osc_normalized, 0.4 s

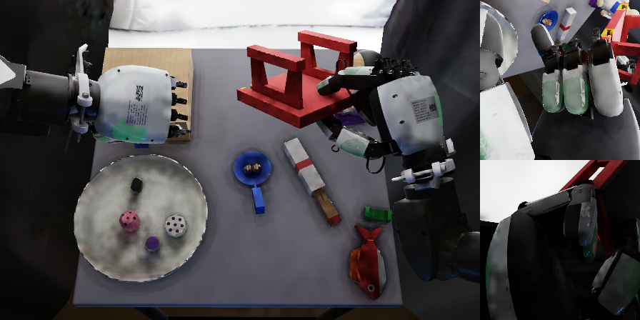R 477 -111 166, 17 98 3, -77 15 -62, 15, tips 37 91 72, 38 50 78, 11 74 12, 24 73 -4, 37 72 -19. L 473 128 94, -24 -9 -97, 7 -99 8, 37, tips 50 -105 61, 49 -43 64, 29 -76 1, 46 -71 -7, 57 -73 -27. Camera 149 0 702, 41 0 -91, 0 -100 0

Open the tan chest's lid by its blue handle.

[-0.014, 0.078, -0.031, 0.259, 0.228, -0.146, 1.00, 0.000, 0.000, 0.000, 0.000, 0.000, 0.000, 0.000, 0.000, 0.000, 0.000, 0.000, 0.000, 0.000, 0.000, 0.000, 0.010, 0.079, -0.156, 0.105, -0.109, -0.115, 0.10, 0.000, 0.000, 0.000, 0.000, 0.006, 0.001, 0.000, 0.000, 0.000, 0.000, 0.000, 0.000, 0.000, 0.000, 0.000]
